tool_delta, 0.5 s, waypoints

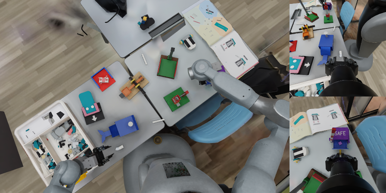R 329 1137 268, 25 97 7, 26 0 -96, 10. L -179 1097 -132, 46 87 19, 38 0 -92, 38. Camera 1165, 0 99 15, 100 0 0

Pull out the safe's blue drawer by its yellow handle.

R489500497500500500491 L501507515498500502501
